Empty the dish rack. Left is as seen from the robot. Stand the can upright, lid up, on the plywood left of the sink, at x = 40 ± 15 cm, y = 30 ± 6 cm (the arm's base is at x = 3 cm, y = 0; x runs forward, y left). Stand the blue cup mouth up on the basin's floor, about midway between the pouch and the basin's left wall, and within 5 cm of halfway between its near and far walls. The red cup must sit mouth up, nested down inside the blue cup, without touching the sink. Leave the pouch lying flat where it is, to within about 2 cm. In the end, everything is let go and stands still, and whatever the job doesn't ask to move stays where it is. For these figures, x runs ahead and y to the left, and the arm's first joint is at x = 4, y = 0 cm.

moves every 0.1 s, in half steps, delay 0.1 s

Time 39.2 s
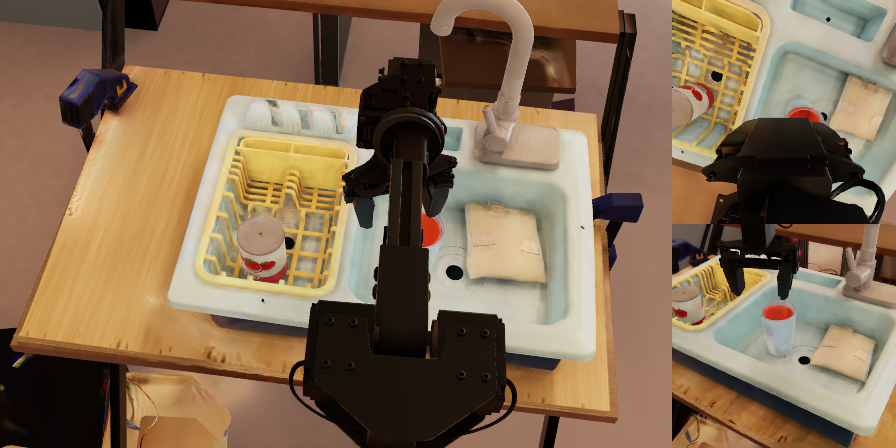C555 R511656364499600501402500479051

R421492492500490500500
R428494491499488497500
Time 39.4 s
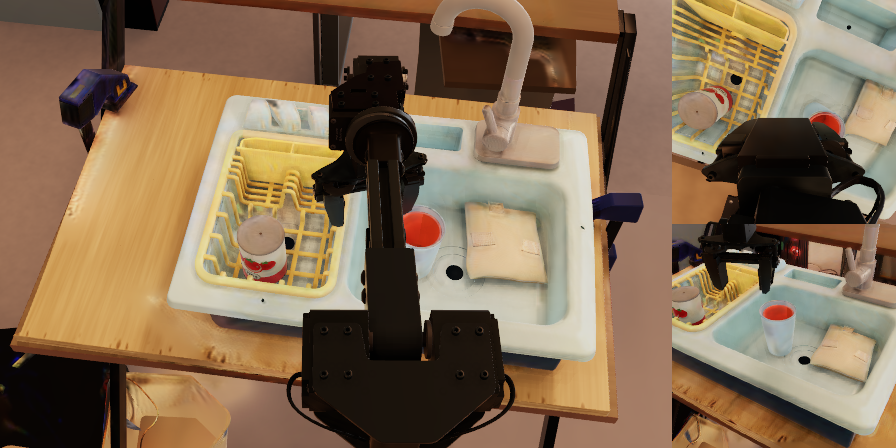C555 R504655364499600502403499477051

R430498489499490497500
R436500492500492500500
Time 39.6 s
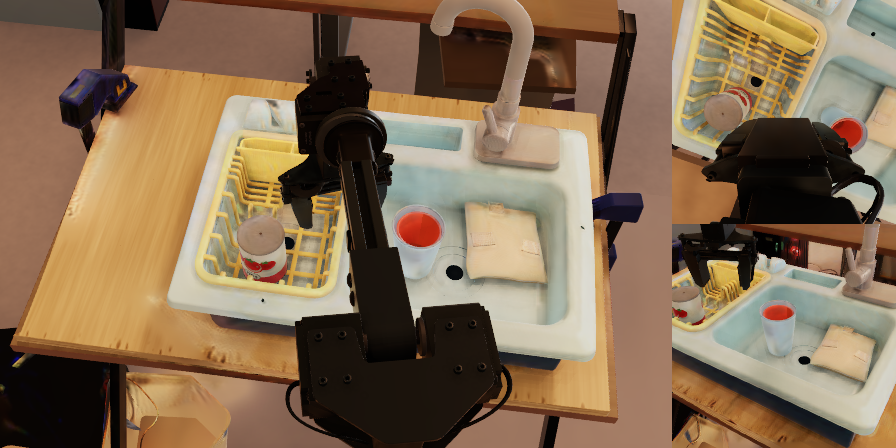C555 R498655364498600501403499475051

R445502491500490500500
R455500494501492498500
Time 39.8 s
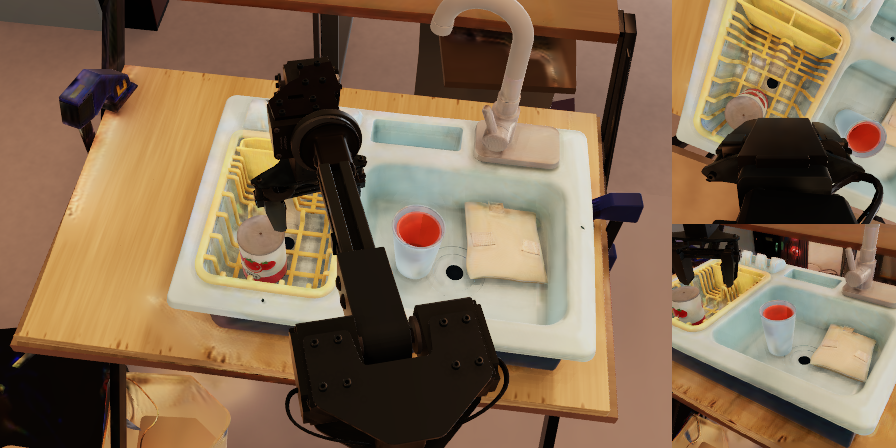C555 R492655363498600501404499473051

R470500494
R476502496
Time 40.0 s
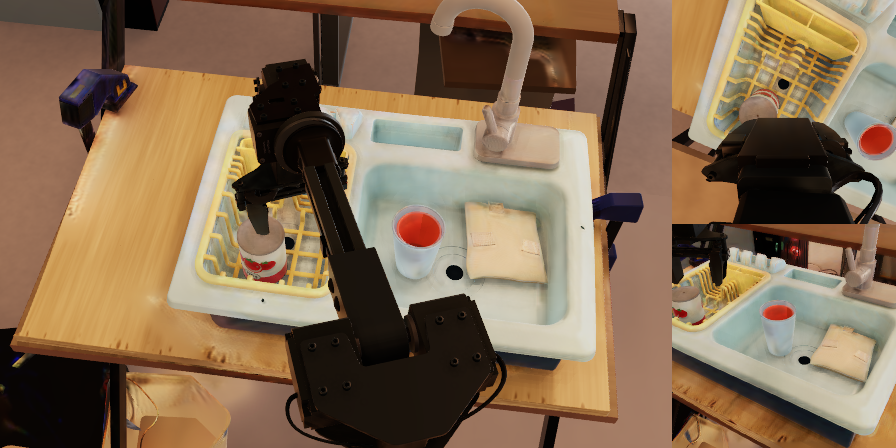C555 R489655362498600501404498471051

R479508498
R479510498
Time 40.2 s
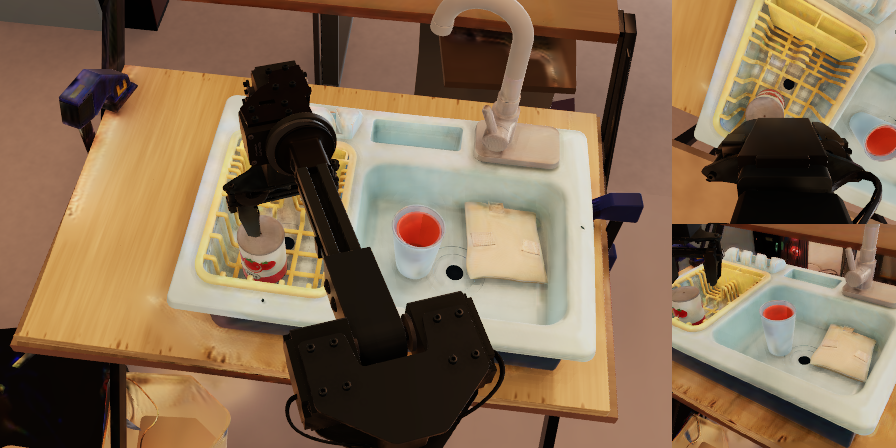C555 R487655362498600501404498471051

R481508498
R482508497
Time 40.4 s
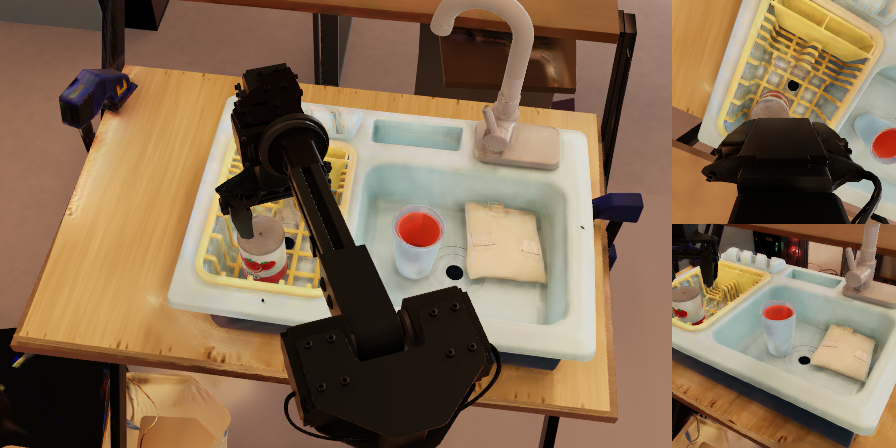C555 R485656362498600501404498471051

R484508497499496497500
R484508497
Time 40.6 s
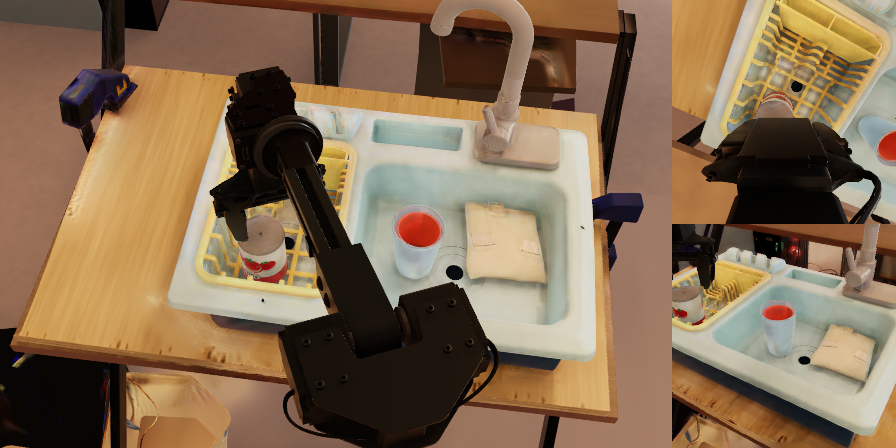C555 R484657362498600500404498470051

R488504497
R492502499
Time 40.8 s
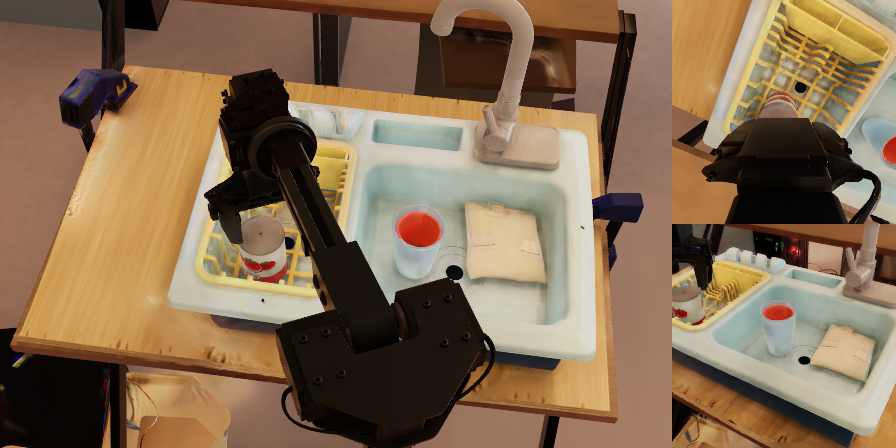C555 R483657362498600500405498470051

R496502498
R496502500
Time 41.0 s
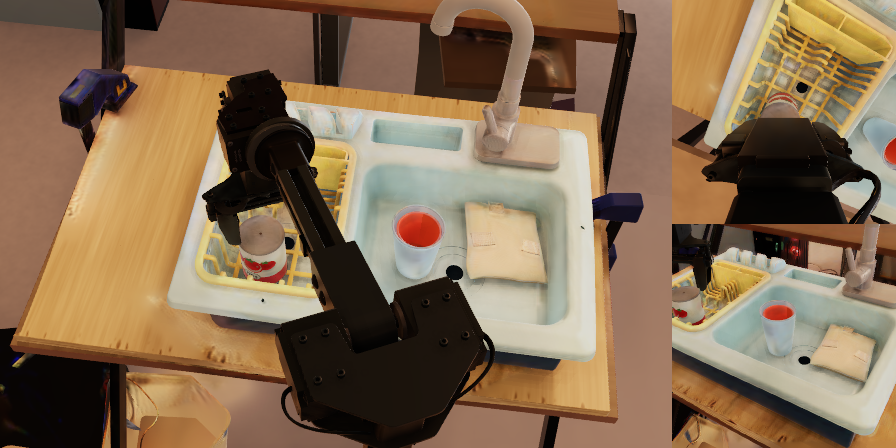C555 R483658362498600500405498469051

R496500498
R496500498
hold
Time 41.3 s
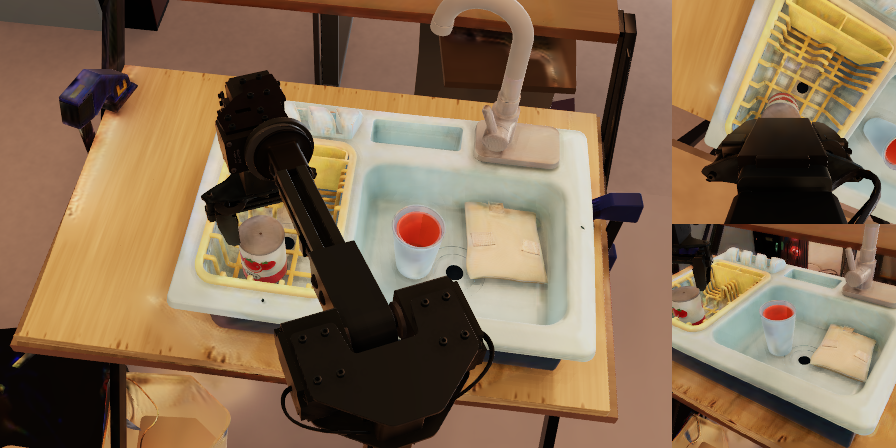C555 R482658362498600500405498469051

hold
hold
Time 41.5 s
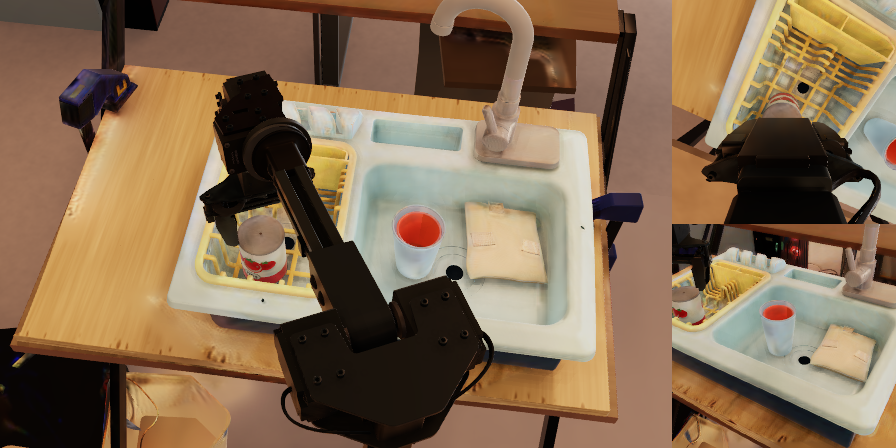C555 R482658362499600500405499469051

hold
R498510499
R496520498
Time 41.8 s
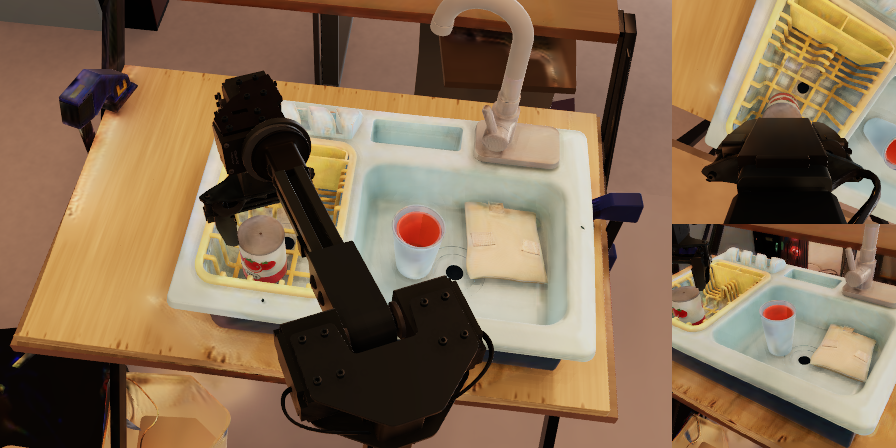C555 R482658362499600500405499469051

R498516499
R499514497
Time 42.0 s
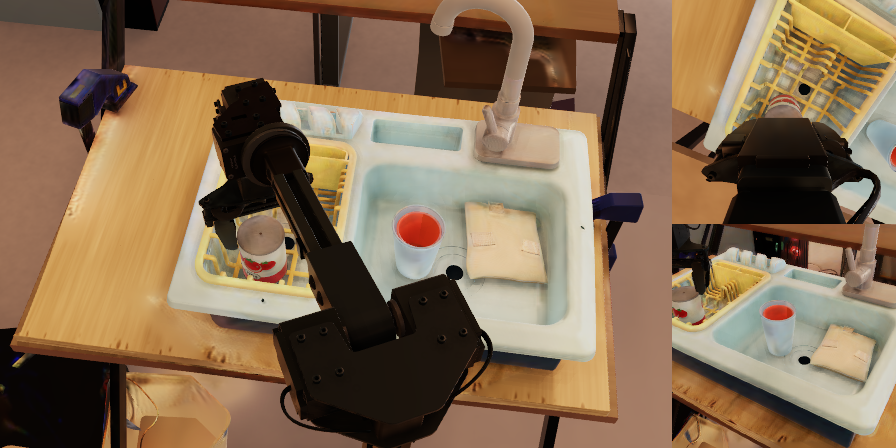C555 R482660361499600500405499469051

R499516497
R501518498
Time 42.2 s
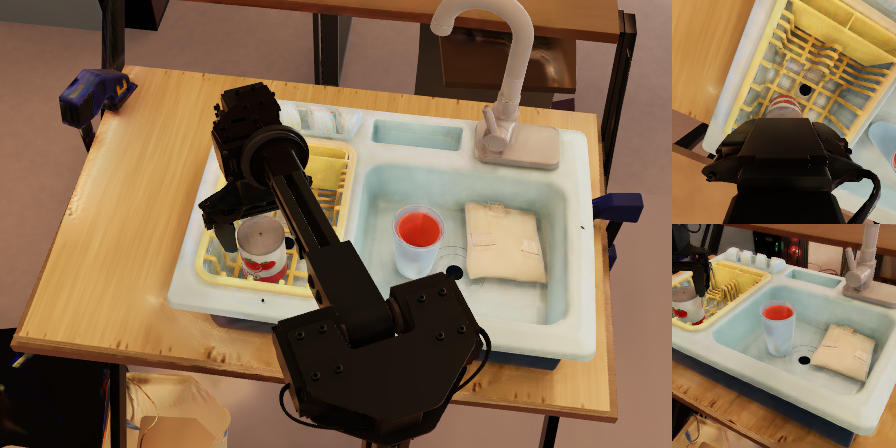C555 R481661361499600501405499469051

R500512500
R500512500
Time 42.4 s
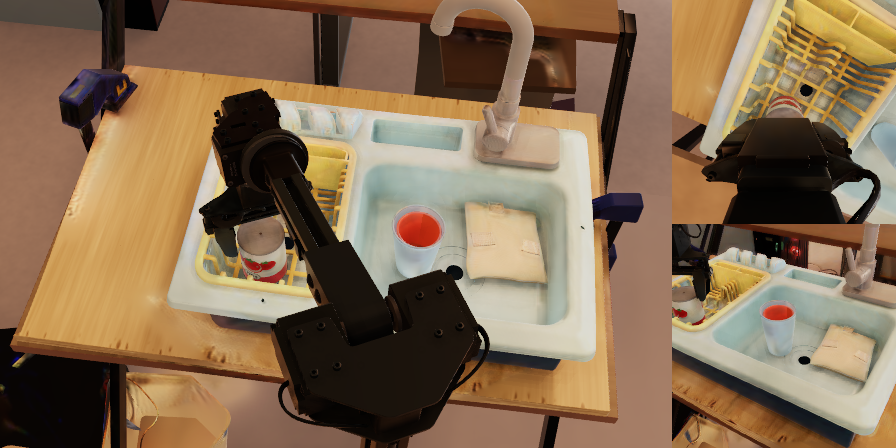C555 R481662361499600500405499469051

R500516500
R501518498
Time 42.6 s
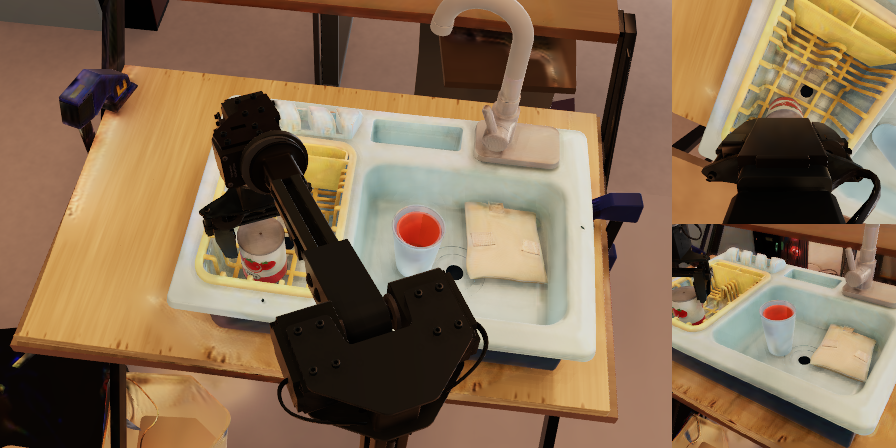C555 R481663362499600501405499469051

R501512498
R501506498500500500460
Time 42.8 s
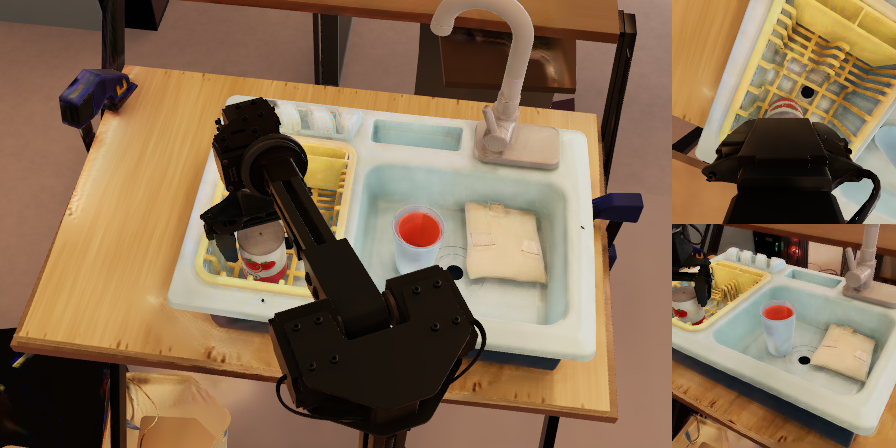C555 R481665361499600500405499469051

R502502501500500500460
R500502500500500500460
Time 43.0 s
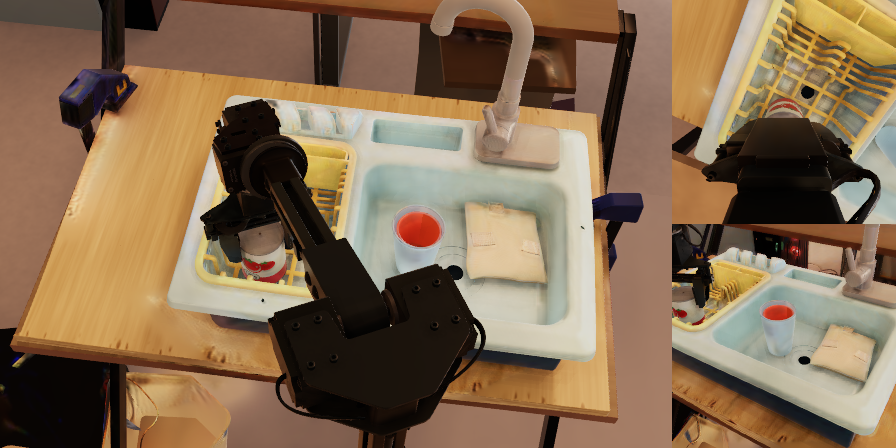C555 R481665361499600500405499469044

R500502500500500500460
R502502501500500500460
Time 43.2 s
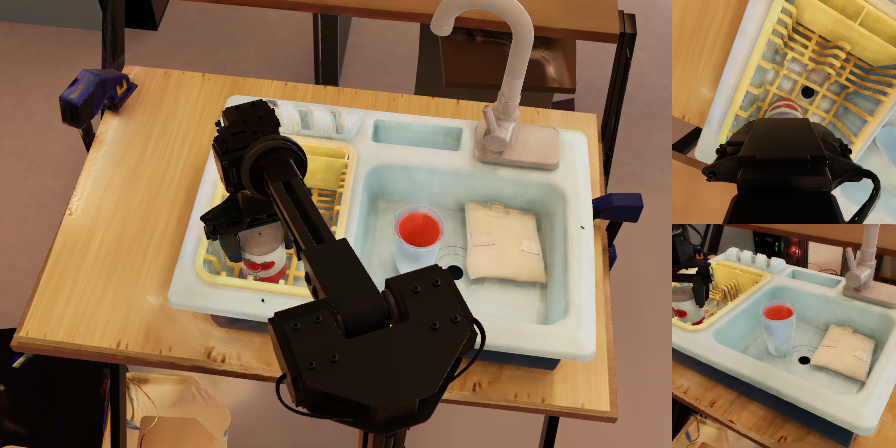C555 R481665361499600500405499469044

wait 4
R500472500
R501446498
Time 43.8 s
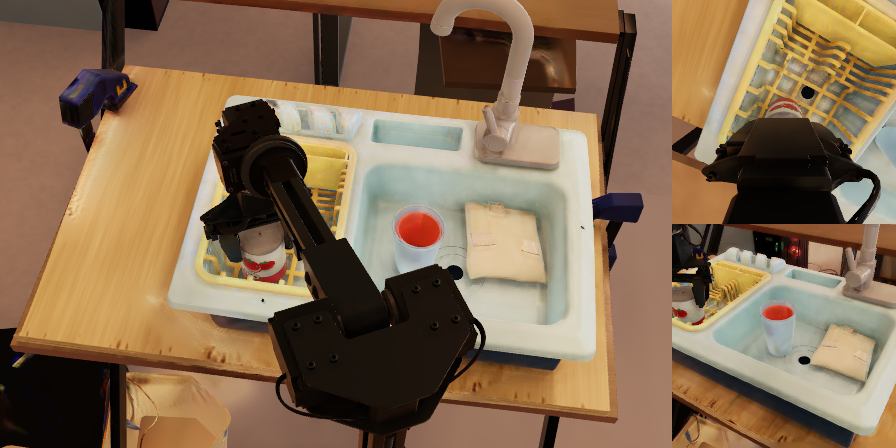C555 R481665362499600500405499469044

R501418498
R499398502
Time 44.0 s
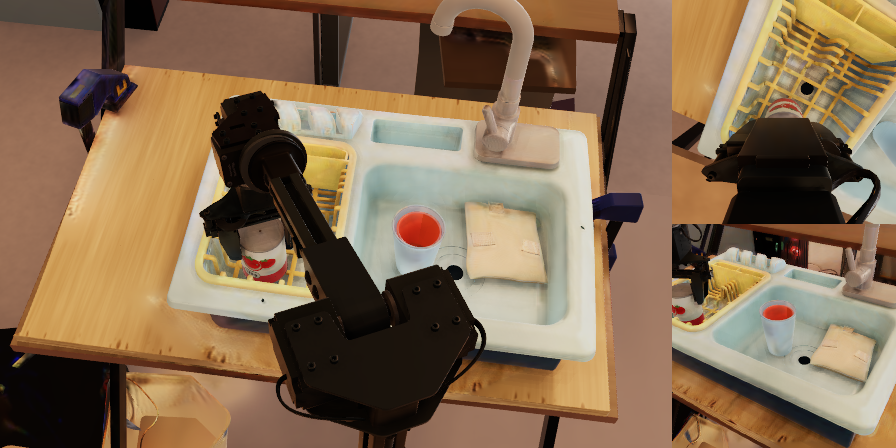C555 R481661361500600498405499469044

R476404511
R452420521
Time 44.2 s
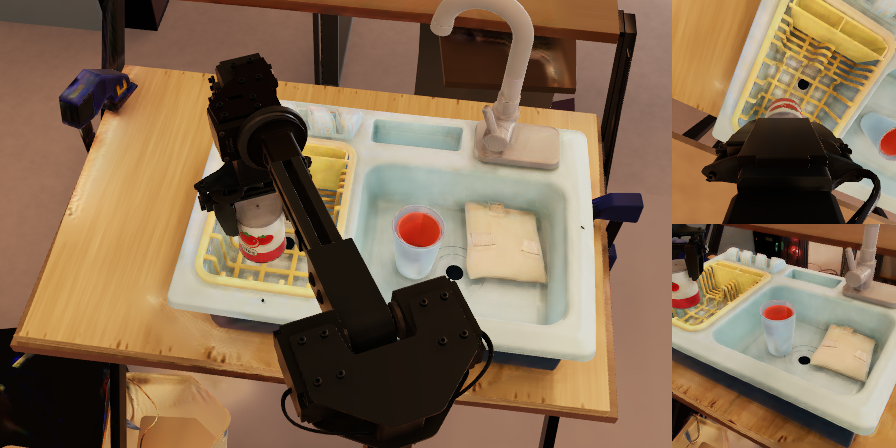C555 R481651362499600499405499470044

R433456523
R428488525
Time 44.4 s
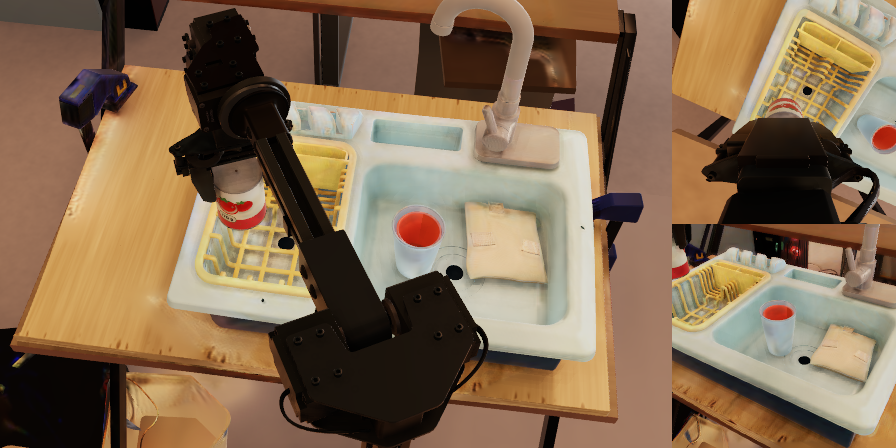C555 R476643364498600502405499470044

R428502525
R455502513
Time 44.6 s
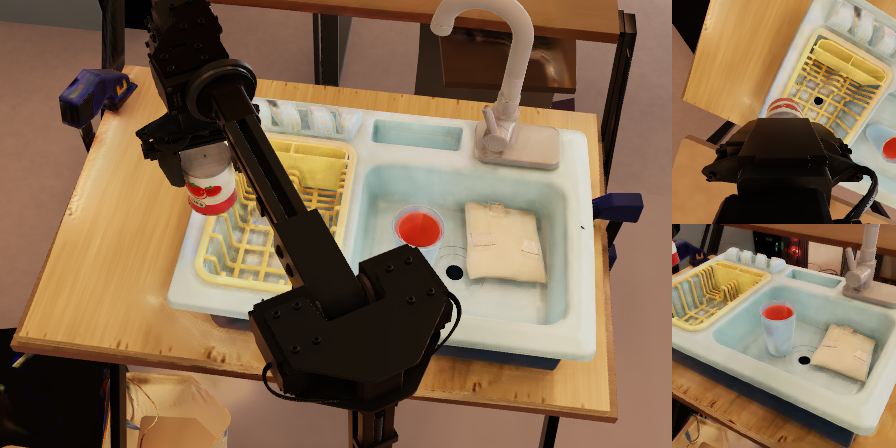C555 R469642367498600502405498470044

R455500513
R443494521
